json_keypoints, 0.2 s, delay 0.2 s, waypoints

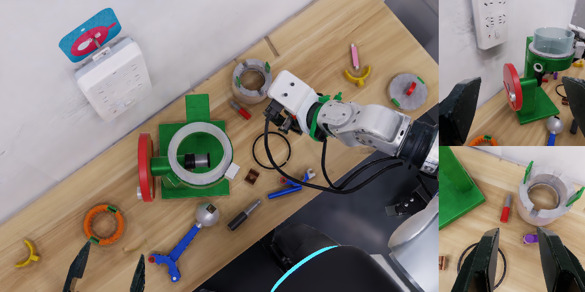R 292 -179 97, 65 25 -72, 37 -93 0, 30. L 225 167 244, 62 -78 -6, -78 -62 1, 70. Camera 127 59 1050, 17 -12 -98, -60 -80 0
{"right": {"points": [214.0, -209.1, 183.0, 282.6, -155.4, 96.8, 300.9, -201.8, 96.9]}, "left": {"points": [150.9, 261.2, 250.9, 189.9, 139.2, 244.3, 260.6, 195.3, 243.9]}}

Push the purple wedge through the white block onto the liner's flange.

{"right": {"points": [207.2, -215.0, 160.5, 281.0, -166.5, 75.4, 295.4, -214.4, 75.3]}, "left": {"points": [149.8, 260.2, 252.0, 189.8, 138.7, 244.7, 260.0, 195.3, 243.7]}}
